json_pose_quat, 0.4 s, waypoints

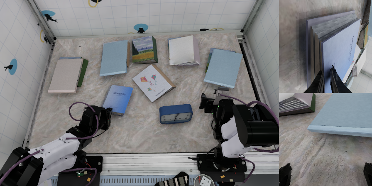R 302 -313 42, 92 -4 -40, -8 -99 -8, 92. L 239 182 44, 75 -32 -58, 60 -6 80, 9. Camera -172 -7 943, 49 5 -87, 0 -100 -5
{"right": {"position": [0.302, -0.313, 0.042], "rotation": [0.010, -0.834, 0.054, -0.550], "gripper": 0.092}, "left": {"position": [0.239, 0.182, 0.044], "rotation": [0.402, 0.696, 0.556, 0.215], "gripper": 0.009}}

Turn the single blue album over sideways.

{"left": {"position": [0.246, 0.175, 0.083], "rotation": [0.471, 0.668, 0.518, 0.249], "gripper": 0.000}}
